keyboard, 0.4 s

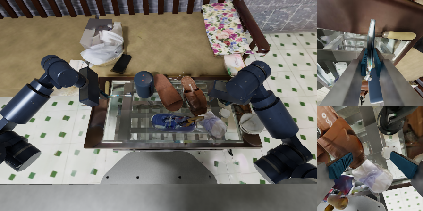R 292 644 355, 1 98 20, 96 5 -28, 73. L -280 673 403, 24 96 16, -18 -12 98, 12. Base. Head 0 63. Camera 751, 0 89 46, 100 0 0

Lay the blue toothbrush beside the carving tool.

R> d54 f13 s22 k8 e13 j1 x5 L> a29 f20 w19 q6 j1 x12
